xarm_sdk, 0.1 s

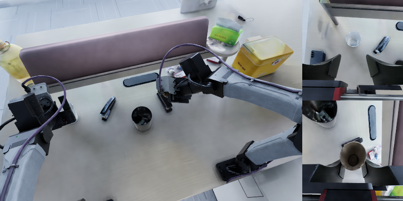R 334 -130 146, 44 46 -77, 90 -23 38, 47. L 353 337 165, 78 6 -63, 7 -100 0, 86. Camera -24 80 747, 50 -15 -85, -29 -96 0
right.set_servo_cartesian([334.2, -130.4, 145.5, 153.7, -31.1, 90.2])
right.set_gripper_position(455)
left.set_servo_cartesian([352.5, 337.4, 165.1, -179.7, -51.3, 3.8])
left.set_gripper_position(837)

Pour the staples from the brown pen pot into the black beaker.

right.set_servo_cartesian([349.6, -154.1, 154.3, 149.5, -39.7, 82.0])
right.set_gripper_position(395)
left.set_servo_cartesian([352.4, 337.3, 164.9, -179.8, -51.3, 3.8])
left.set_gripper_position(848)
